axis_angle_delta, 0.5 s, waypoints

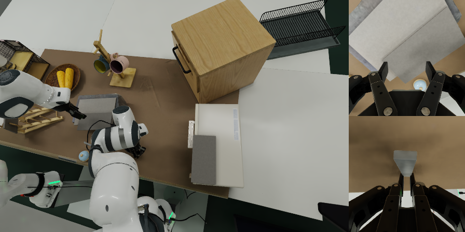R 281 -224 29, -46 0 -89, -5 -100 2, 14. L 428 68 204, 1 -3 -100, -48 -88 2, 70. Camera 255 -583 921, 30 20 -93, 20 -97 -15

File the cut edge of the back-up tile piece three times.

right position: 0.9 0.5 -1.1; rotation: 0.63 -0.77 0.11 1.5; gripper: 0.0
left position: -1.0 0.7 0.9; rotation: 0.33 0.10 0.94 3.5; gripper: 7.0
